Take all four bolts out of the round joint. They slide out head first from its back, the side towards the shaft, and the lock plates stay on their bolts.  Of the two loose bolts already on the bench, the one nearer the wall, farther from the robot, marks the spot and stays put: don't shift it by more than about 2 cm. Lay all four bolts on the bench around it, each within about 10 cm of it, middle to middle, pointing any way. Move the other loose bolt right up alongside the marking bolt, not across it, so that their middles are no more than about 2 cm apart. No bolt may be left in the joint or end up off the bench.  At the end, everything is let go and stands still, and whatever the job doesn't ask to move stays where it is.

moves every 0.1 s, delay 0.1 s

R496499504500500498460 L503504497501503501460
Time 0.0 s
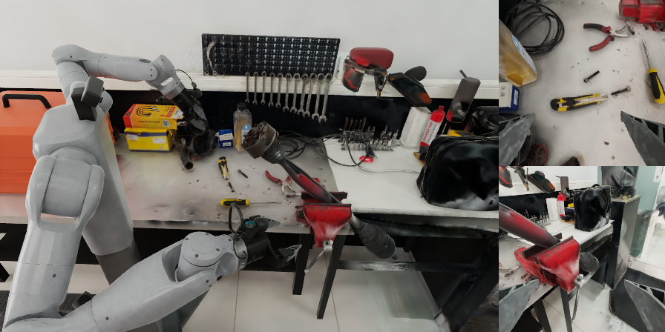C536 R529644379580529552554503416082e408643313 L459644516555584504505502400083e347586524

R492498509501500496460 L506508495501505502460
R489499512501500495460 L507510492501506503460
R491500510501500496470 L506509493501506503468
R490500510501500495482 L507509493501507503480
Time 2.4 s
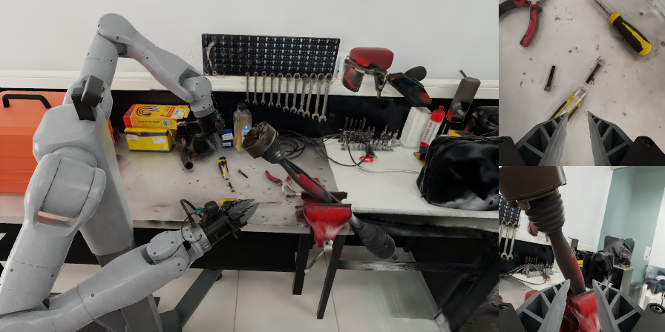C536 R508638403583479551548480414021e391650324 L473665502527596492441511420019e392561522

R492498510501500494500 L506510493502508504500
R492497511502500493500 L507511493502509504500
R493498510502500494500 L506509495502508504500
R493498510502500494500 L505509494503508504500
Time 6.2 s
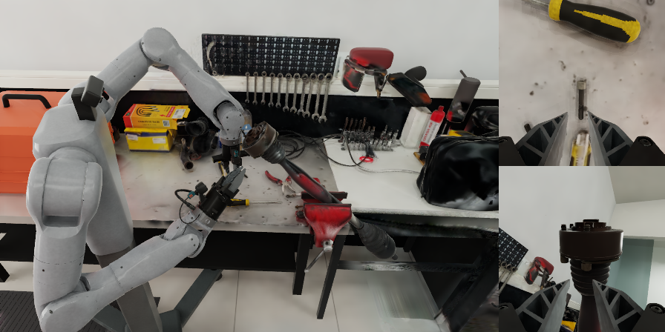C536 R500626425564440547534467412021e398664345 L486685488500600500406500467019e432566501

L499511496
L499511497
L500513498
L500515498
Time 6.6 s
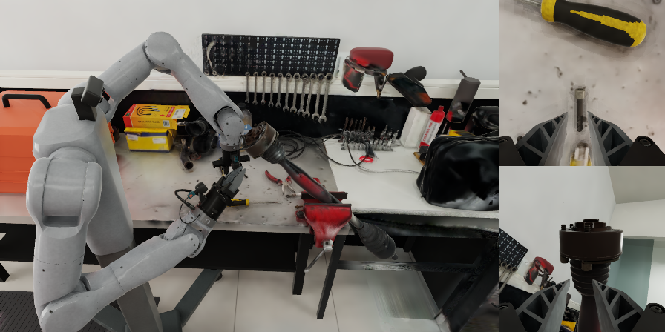C536 R500626425564440547534467412021e398664345 L486690487500600500406500467019e434569501

L500512498
L499512498
L500513499
L499511499
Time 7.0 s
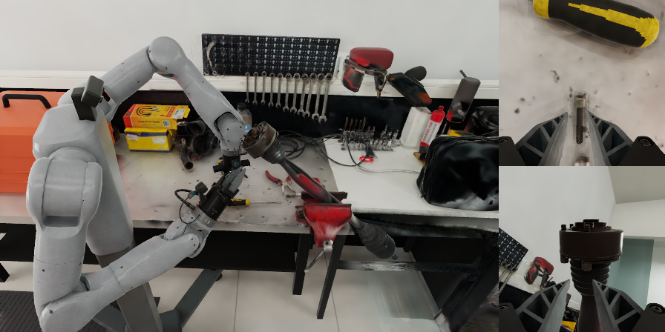C536 R500626425564440547534467412021e398664345 L486695486500600500406500467019e436573501

L500508499
L500507499
L500506500
L499504500
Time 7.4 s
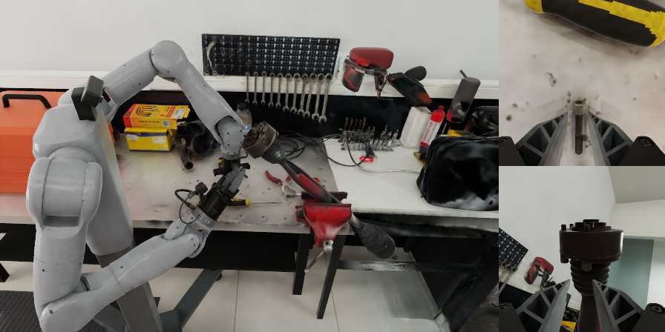C536 R500626425564440547534467412021e398664345 L486698486500600500406500467019e437575500

L500502500500500500481
L500501500500500500481
L500500500500500500493
L500500500500500500494
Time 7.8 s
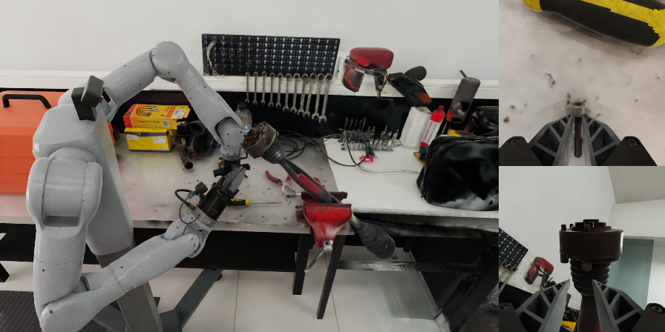C536 R500626425564440547534467412021e398664345 L486699486500600500406500467007e437576500

L500500500500500500494
hold
L500494501
L500489501500499500494
L501485503500498500494
L501488503e497490497
L502489505500494500494e497491498
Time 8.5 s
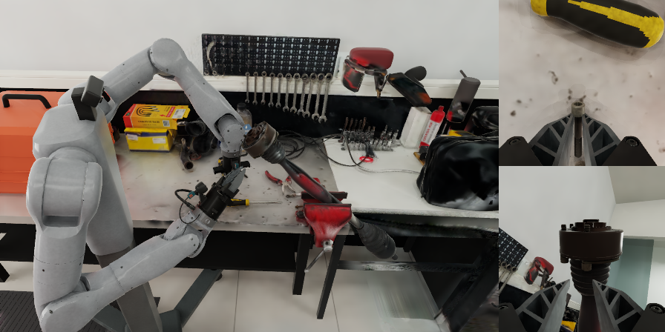C536 R500626425564440547534467412021e398664345 L486695486499600500406499465007e436573501

L502488508501490500494
L503487510501488500494
L503490507500492499494
L504494507500494499494
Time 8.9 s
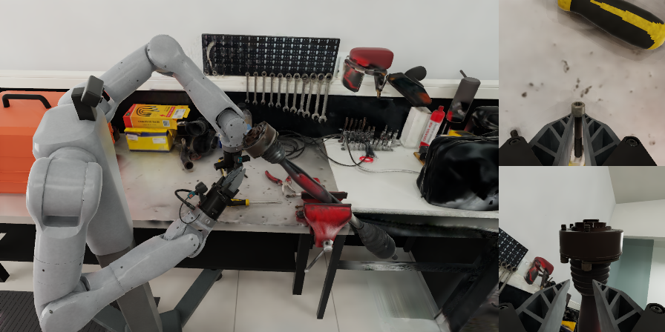C536 R500626425564440547534467412021e398664345 L486692488499600500411499455007e435571501

L503496508500494500494
L504497509500493500494
L503498508500494500494
L502498507500494500494
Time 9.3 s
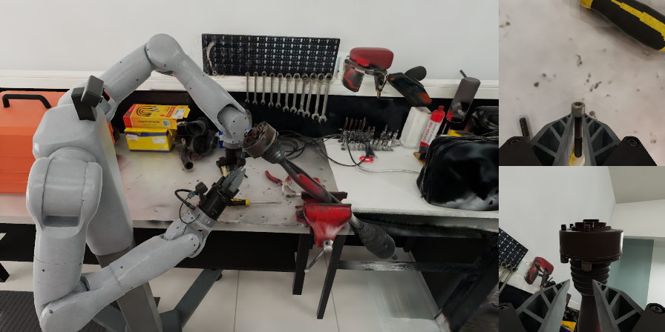C536 R500626425564440547534467412021e398664345 L488690491500600500415500447007e434570502

L502498506500495500494
L502499505500496500494
L501500505
L501501505500498500494
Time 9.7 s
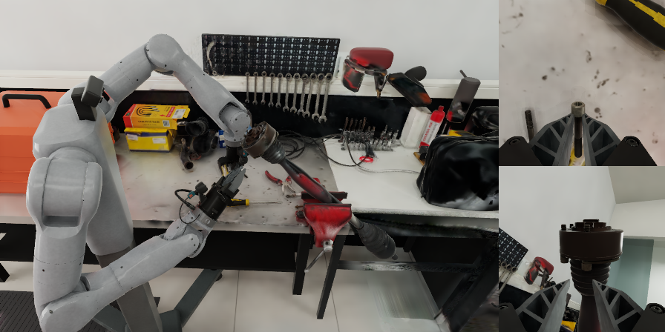C536 R500626425564440547534467412021e398664345 L489689493500600500419500442007e433571502

L501501505500497500494
L501501505
L501501505500498500494
L501502505500498500494
